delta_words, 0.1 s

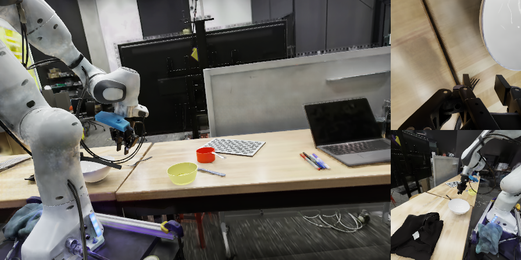R -350 287 913, -31 94 14, -85 -35 39, 37. Camera 395, -3 25 97, 99 12 0

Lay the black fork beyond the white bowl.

R right 10 down 14 away 40 tipnear 4 cw 4 tipright 5 close 5
